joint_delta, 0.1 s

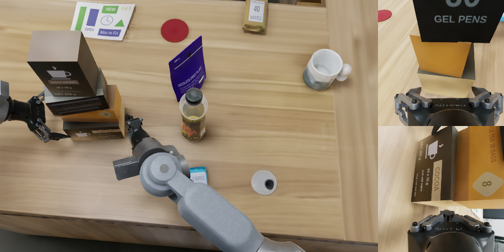R joints -51 91 -27 86 -70 -30 -36, 496 213 63, 70 45 -56, 57 13 81, 0. L joints 154 29 -59 -64 -69 -26 48, 477 375 51, 19 -63 -75, -96 -28 -1, 102. Camera 97 7 1017, 37 3 -93, 8 -100 0

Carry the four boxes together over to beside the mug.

R501502499498500499500500 L499504500502502502501500
